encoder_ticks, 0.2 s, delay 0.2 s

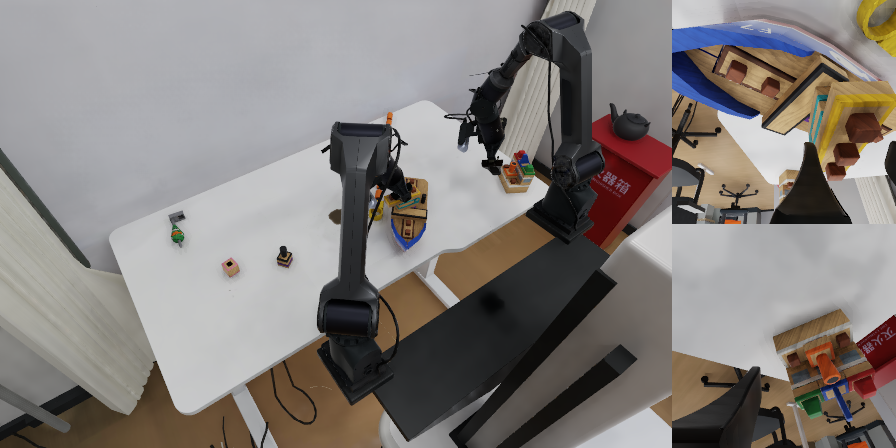R joints -5 119 -48 -42 39 -6, 253 -422 115, -19 -42 -89, 63 -75 22, 121. L joints -40 131 -82 -42 34 -88, 287 -79 136, -8 -49 -87, 98 -18 2, 52. Camera -257 508 932, 53 -37 -77, -57 -82 0
1986,3400,1499,1569,2492,1982,121,1591,3533,1109,1570,2435,1044,52

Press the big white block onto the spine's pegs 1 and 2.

1942,3473,1502,1479,2461,1881,122,1591,3533,1109,1570,2435,1044,52
